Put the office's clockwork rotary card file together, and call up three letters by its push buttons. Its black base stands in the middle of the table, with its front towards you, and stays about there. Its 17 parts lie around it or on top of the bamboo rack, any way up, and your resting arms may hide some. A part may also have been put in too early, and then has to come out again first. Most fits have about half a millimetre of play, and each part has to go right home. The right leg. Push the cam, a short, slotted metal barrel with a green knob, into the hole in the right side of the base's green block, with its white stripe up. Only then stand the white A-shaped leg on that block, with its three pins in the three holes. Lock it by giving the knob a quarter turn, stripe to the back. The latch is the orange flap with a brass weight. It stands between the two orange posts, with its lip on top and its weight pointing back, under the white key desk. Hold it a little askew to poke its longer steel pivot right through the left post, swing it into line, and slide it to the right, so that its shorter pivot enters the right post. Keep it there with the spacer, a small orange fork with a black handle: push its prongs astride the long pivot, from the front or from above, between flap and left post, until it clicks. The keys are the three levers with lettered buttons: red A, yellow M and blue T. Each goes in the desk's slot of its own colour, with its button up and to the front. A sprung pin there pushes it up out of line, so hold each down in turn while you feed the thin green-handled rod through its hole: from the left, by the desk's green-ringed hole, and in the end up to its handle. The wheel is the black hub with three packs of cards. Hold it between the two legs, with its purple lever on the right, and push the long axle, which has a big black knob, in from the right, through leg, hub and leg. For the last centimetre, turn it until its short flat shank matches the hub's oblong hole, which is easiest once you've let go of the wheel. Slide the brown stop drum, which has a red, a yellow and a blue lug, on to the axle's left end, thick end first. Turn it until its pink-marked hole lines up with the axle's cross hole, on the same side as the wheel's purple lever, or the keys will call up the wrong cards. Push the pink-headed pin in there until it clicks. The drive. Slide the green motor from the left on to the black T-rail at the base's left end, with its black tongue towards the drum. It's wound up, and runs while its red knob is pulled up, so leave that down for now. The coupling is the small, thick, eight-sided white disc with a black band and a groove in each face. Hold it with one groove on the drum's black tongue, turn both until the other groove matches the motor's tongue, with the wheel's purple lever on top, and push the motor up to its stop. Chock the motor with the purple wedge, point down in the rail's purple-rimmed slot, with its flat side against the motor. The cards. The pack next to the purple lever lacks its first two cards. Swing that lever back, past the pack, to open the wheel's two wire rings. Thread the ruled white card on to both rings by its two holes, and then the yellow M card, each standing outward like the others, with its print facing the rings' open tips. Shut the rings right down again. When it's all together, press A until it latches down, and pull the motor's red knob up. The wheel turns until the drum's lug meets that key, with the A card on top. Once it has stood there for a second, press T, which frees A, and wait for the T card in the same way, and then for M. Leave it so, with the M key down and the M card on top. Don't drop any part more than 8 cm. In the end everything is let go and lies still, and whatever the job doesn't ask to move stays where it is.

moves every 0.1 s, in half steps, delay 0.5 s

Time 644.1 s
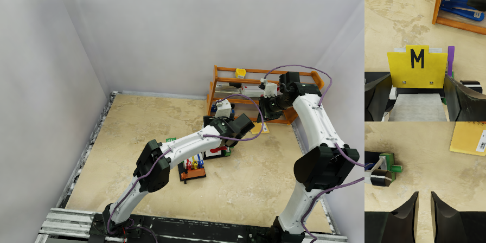C553 R588658377480588543596511524017 L535663370487554583599500515075

L497522508
L497522508
L497520508
L498516506
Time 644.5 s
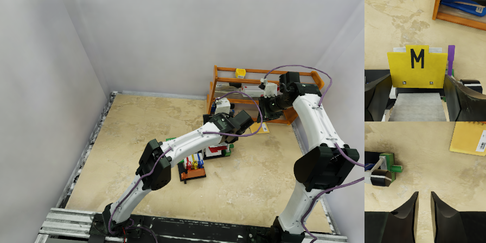C553 R588658377480588543596511524017 L535663370488557581599500515075

L500506500
L502498496
L502494496
L500496498
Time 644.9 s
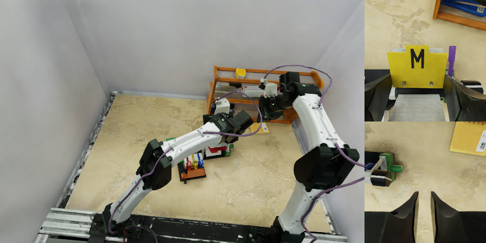C553 R588658377480588543596511524017 L535665371487557581599500517075

L498496500
hold
hold
L498498500500500502514
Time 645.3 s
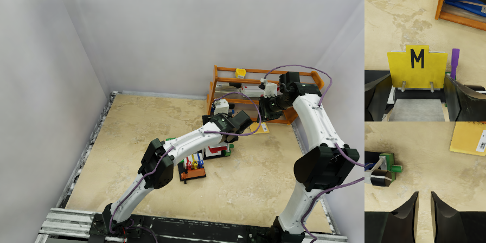C553 R588658377480588543596511524017 L534667372485558580598500518075

L498498500500500502514
L498498500500500502513
hold
L502506498
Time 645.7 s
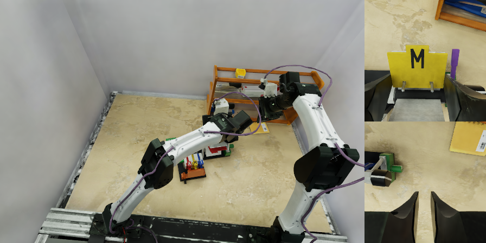C553 R588658377480588543596511524017 L534666372485558580598500518075

L504506498
L504506498
L502496480
L499488464496500502500
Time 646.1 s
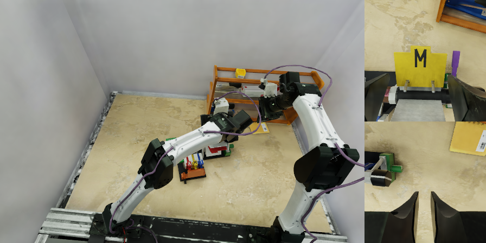C553 R588658377480588543596511524017 L534665372484557581598501519088

L498482454
L499480458
L509464455
L516448453504500494500
L513450463505500492500
L506472471
L495496484
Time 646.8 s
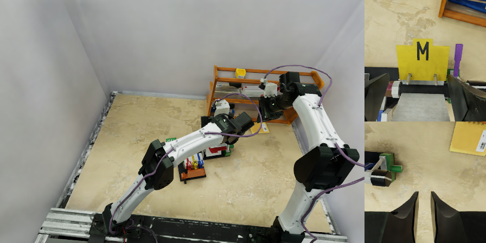C553 R588658377480588543596511524017 L534666369483558580598504518088

L490494495
L490492497
L492492497
L492492497
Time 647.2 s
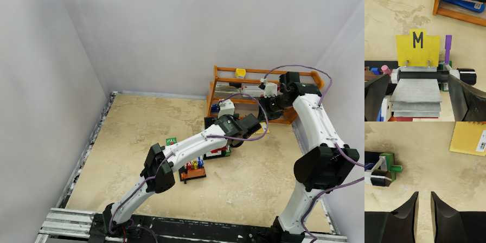C553 R588658377480588543596511524017 L537660363486557581599501517088

L494490496
L496488498
L498484498
L498482500
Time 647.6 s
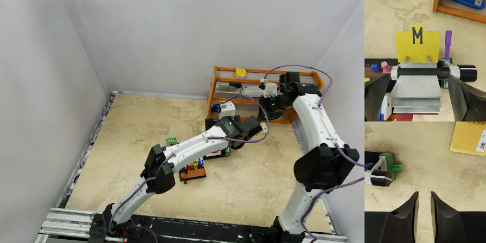C553 R588658377480588543596511524017 L537660362485558580599501517088

L498482500
L500486500
L502492500
hold
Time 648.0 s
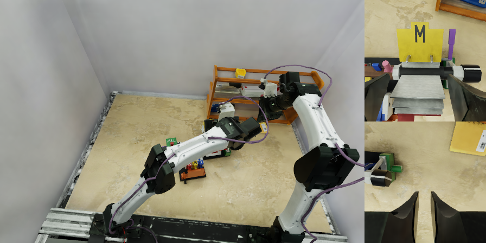C553 R588658377480588543596511524017 L536661362484558580598503518088

hold
hold
hold
hold
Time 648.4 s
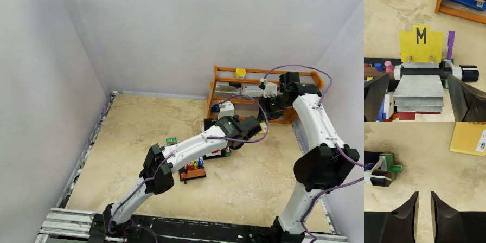C553 R588658377480588543596511524017 L536659362485557581598501518088

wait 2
L495492492498502502477
L489482485496502502477
L482472479496504502460
L480460475496504500474
R470502502500504500500 L482454473496506496460
R440504507500506500500 L482458471496506496474
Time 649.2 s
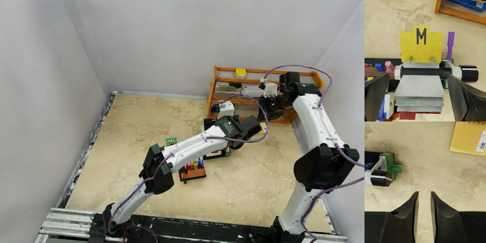C553 R587658377480588543596511524017 L536659362485557581598501518083

R430506507500508498500 L488470473494506496482
R420508504500506498500 L485484467492508499480
R424512502498508498500 L483492459490510499482
R438514501498510498500 L481496457488512499490
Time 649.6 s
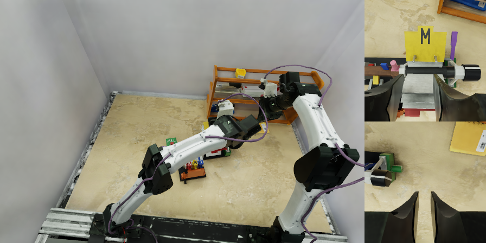C553 R587658378480588543597511524017 L534656361484557580598502518039

R436518501496510498500 L472492446490514495500
R436520503496510498500 L465492438489516493500
R434522503496510498500 L454500427488518495500
R456522507496508498500 L478498446489516493500
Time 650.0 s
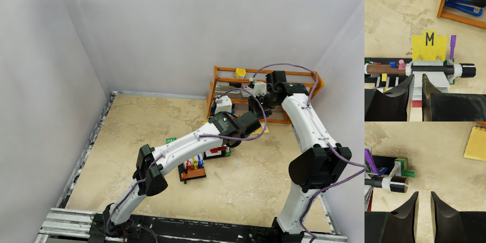C553 R575658379479588543596510525017 L531650358486557581599500517006

R449524512496506498500 L480506447491516491500
R443526514498504498500 L480520443489516491500
R435526515 L471536436488516495500
R450526508 L473542440489516493500
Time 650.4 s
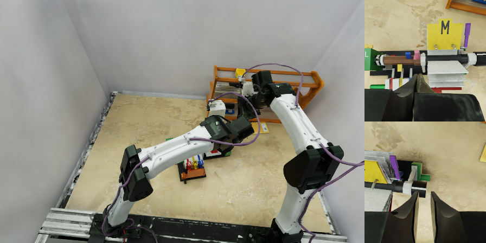C553 R561657377479587544596511525017 L522648349488560579599502513000

R475522508 L482548451491514493500
R503522510496506496500 L485560459490512495500
R515520511496508496500 L496560468490512497500
R513520511496506496500 L504550474492510497500
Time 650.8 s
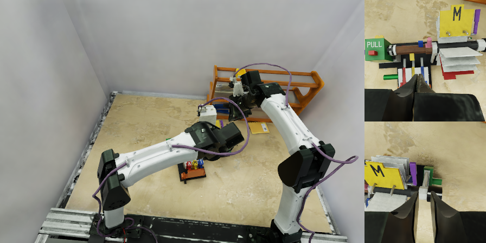C553 R553658378478587544596511525017 L516648342493562578600500509000

R515522509496506496500 L506542479492508497500
R513522507496506496500 L509536483494508498500
R512516505496504496500 L507536487494506498500
R506508502 L505536488492506499500
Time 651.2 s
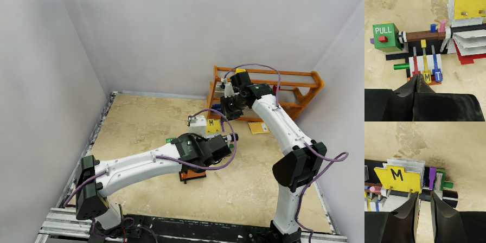C553 R546658378477587544595512528017 L508655334497564577600500504000

L505534488492506499500
L505532488492506499500
R500496496 L505532488494506500500
R500496496 L505530490494506500500
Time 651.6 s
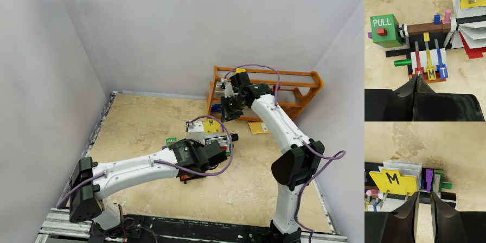C553 R548661379479588543596511525017 L507659333497565576600500503000

R500496496 L507524489494506500500
R498496498 L509518491494506498500
R498496498 L509514491494506498500
L509516491494506498500
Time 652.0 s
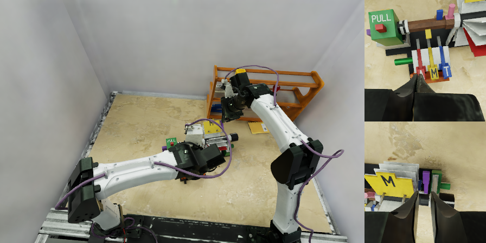C553 R548662379480588543596510524017 L507661332497565576600501503000

L507516491494506498500
L505514492494504500500
L506510494
L504504496
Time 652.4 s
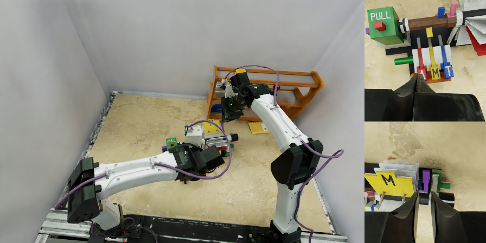C553 R548661379480588542596510524017 L506663332497566575600501503000

L502502498
hold
hold
hold
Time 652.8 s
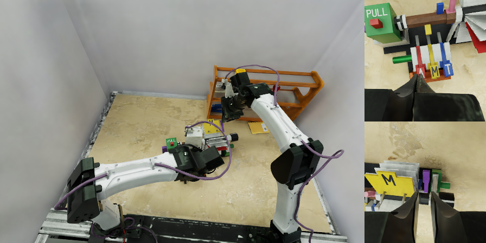C553 R548661379480588542596510524017 L507664331498567574600501501000

R499512508
R497522516
R497522516
R496530520
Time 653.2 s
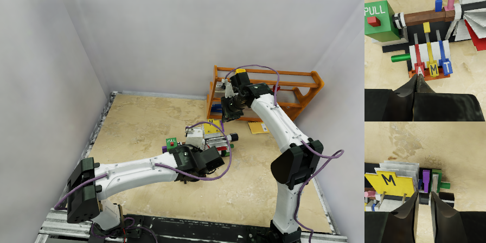C553 R548661379480588542596510524017 L507664331499568574600500501000

R496534522
R496532524500502500500
R496532522
R496534520
R495526518
R495522516
R495524514
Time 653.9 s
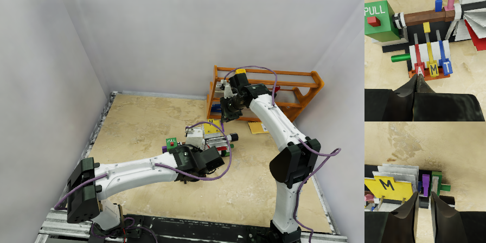C553 R548664381480588542596510524017 L507664331499568574600500501000

R495524514
R497526510
R498526506
R498526504
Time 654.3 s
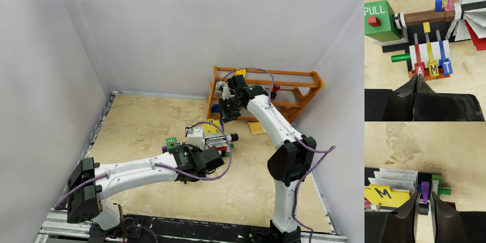C553 R547667382480589541597510524017 L507664331499568574600500501000

R498526502
R498526502
R500526502
R500518500
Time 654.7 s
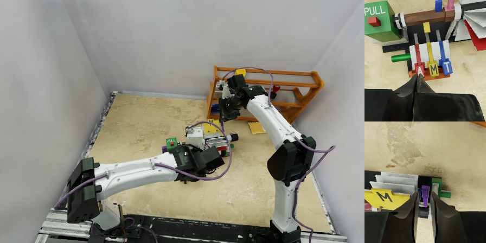C553 R547666384480588543596510524017 L507664331499568574600501501000

R500506500
hold
R500494502
R500494500
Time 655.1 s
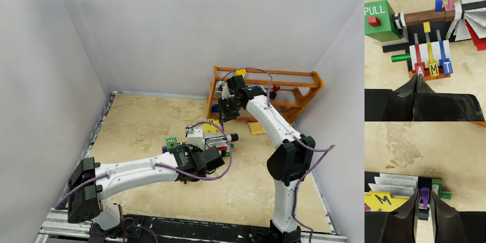C553 R547669384480588542597510524017 L507665331499568573600501501000

R502494500
R502496500
R502494500
R500496500
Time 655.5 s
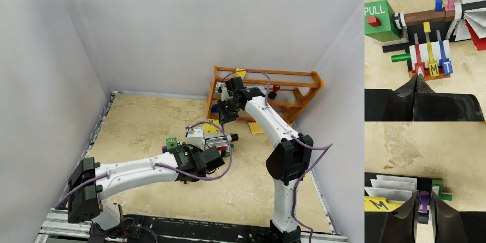C553 R547671384480589541597510524017 L507665331499568573600501501000

R500494500
R500494500
R500496500
R500496500500498500495
R500496500500498500495
R500496500500498500495
R500496500500500500495
R500496500500500500495
R500496500500500500495
R500496500500500500495
R500496500500500500495
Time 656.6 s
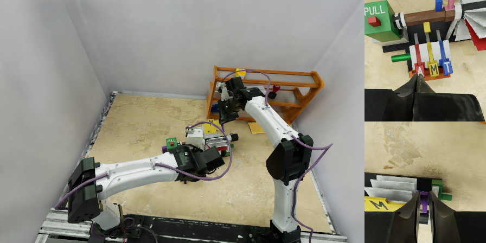C553 R547671384480589542597510523013 L507665331499568573600501501000

R500496500500500500508
R500496500
hold
hold
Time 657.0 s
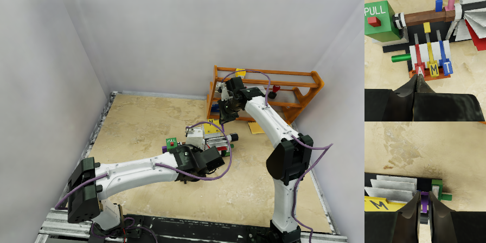C553 R547671384480589542597510523011 L507665331499568574600501501000

R496486506516500503500
R495472512533500508500
R496458504549500510500
R502440496559500512500
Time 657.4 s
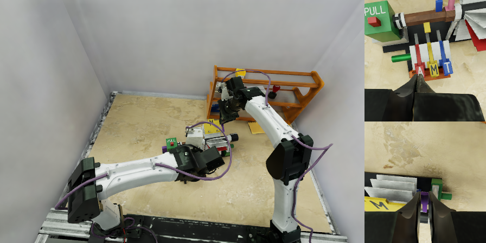C553 R547670384481589541597510523011 L507664331499568574600501501000

R501434490563500511500
R501432486563500511500
R499436486565500511500
R499438486569500511500
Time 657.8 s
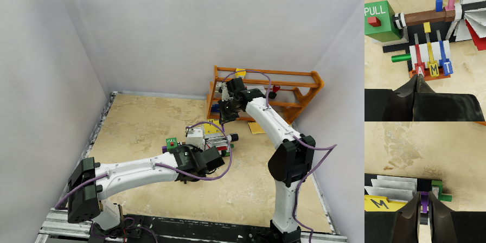C553 R547669383479585548597510524011 L507664331499568574600501501000

R501442484569502513500
R501444482571502513500
R502446478571502515500
R504448474571502515500
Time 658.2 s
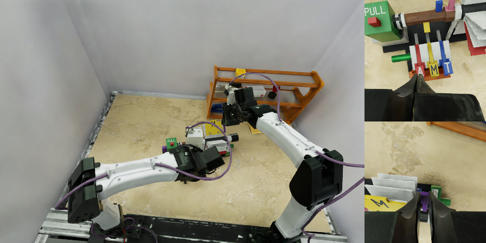C553 R548663379475570567596509526011 L507664331499568574600501501000

R504450470569502515500
R506454467567502517500
R506454467567502517500
R505454463568502519500
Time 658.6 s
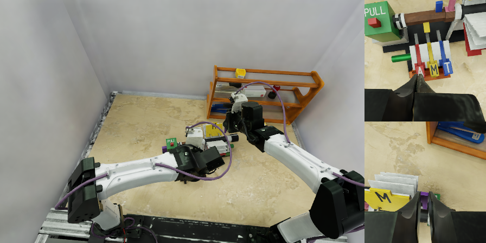C553 R549660375473550582596505528011 L507664331499568574600501501000

R506466469553502514500
R504474474537500511500
R503480482523500508500
R501486486517500507500
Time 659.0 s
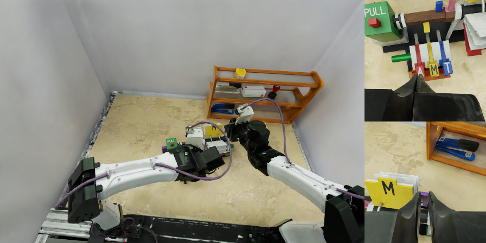C553 R550659369471521593595501530012 L507664331499568574600501501000

R501492486514500505500
R501498486512500505500
R501502484512500505500
R501504484510500503500
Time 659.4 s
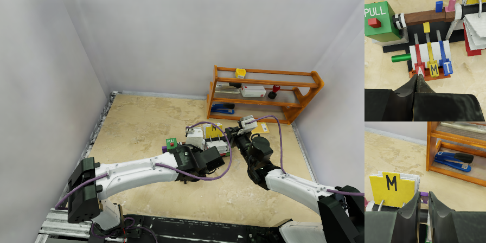C553 R550659366470506595595499530012 L507664331499568574600501501000

R501504486508500503500
R501504486506500504500
R501504486
R501504486
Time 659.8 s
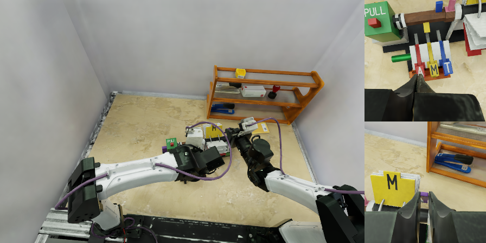C553 R550659366470504595595499530012 L507664331499568574600501501000

R501504486
R501504488
R501504492
R500504494
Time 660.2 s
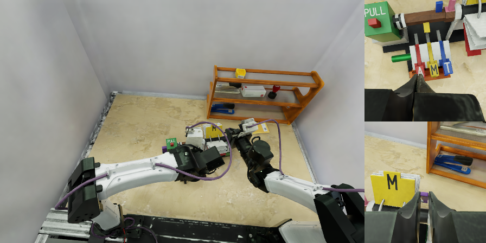C553 R550659365470502595595499530012 L507664331499568574600501501000

R500504496
R500504496
R500504496
R500504498
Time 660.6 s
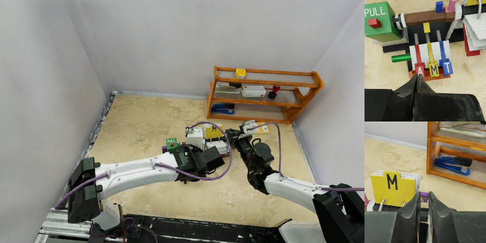C553 R550659364470500595595499530012 L507664331499568574600501501000

R500504498
R500504498
R500504498
R500504498
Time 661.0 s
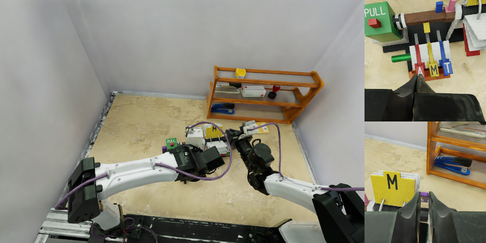C553 R550659364470499596596499530012 L507664331499568574600501501000

R500504498
R500502498498500500490
R500500500
R500500500500500500514
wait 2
R500498500500500500491
R500498502500500500490
R500498502500500500493
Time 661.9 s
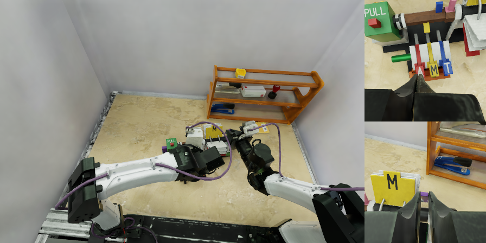C553 R550659364470499596596499530012 L507664331499568574600501501000

hold
hold
hold
R505502488
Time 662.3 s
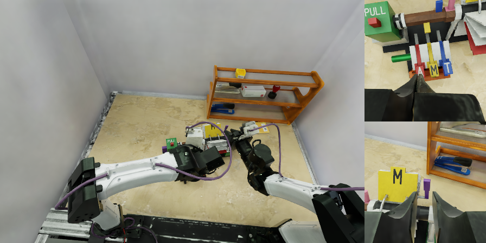C553 R551659364470499595595499530015 L507664331499568574600501501000

R508502477498500498500
R510504469
R508500475
R506504477
R507510481
R508514477
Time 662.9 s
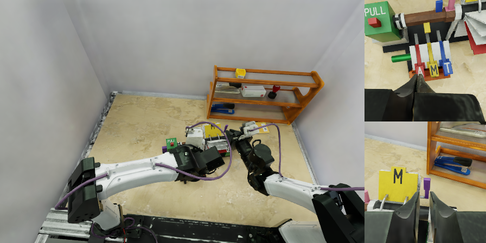C553 R551659363470499595595499530015 L507664331499568574600501501000

R508508477
R508506477
R508508479
R507510485
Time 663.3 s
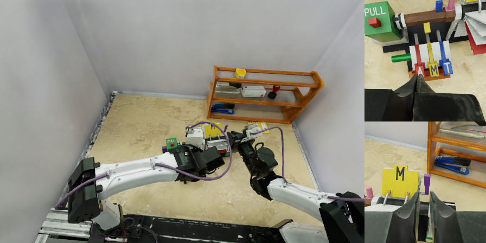C553 R552658360470498595595499530015 L507664331499568574600501501000

R505512492
R504512496
R504512496
R504512496
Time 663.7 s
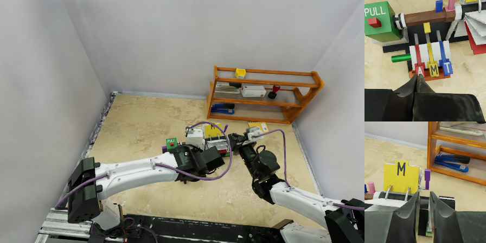C553 R552657357470498595595499530015 L507664331499568574600501501000

R504510496
R502508496
R502506498
hold
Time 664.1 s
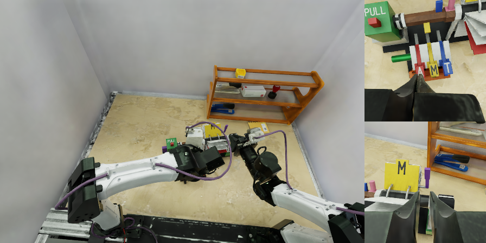C553 R553657356470498595595499530015 L507664331499568574600501501000

hold
hold
hold
hold
